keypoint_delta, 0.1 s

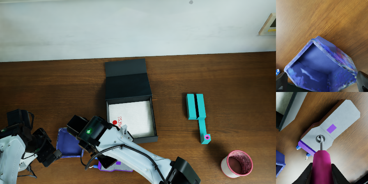R -116 806 178, 1 100 -3, 62 -3 -79, 21. L -329 847 215, 18 97 14, -69 2 73, 78. Camera 941, -1 88 47, 100 1 0

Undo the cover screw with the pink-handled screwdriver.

R500502499512500489496500510 L499499500501499503501501503
